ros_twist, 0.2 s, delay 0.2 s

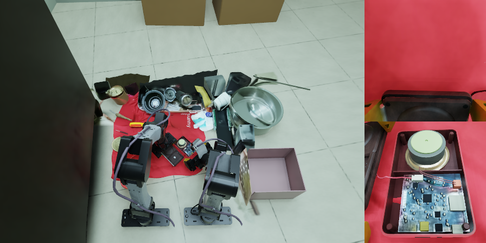R 289 -87 18, 59 56 -58, 68 -74 -1, 94. L 319 52 24, 12 -14 -98, 66 -72 18, 68. Camera -152 -36 997, 54 0 -84, -2 -100 -2

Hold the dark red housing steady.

right_twist: {linear: {x: -0.003, y: 0.000, z: -0.001}, angular: {x: 0.01, y: 0.02, z: 0.00}}
right_gripper: {position: 0.070}
left_twist: {linear: {x: 0.003, y: 0.005, z: 0.005}, angular: {x: 0.00, y: 0.00, z: 0.05}}
left_gripper: {position: 0.079}
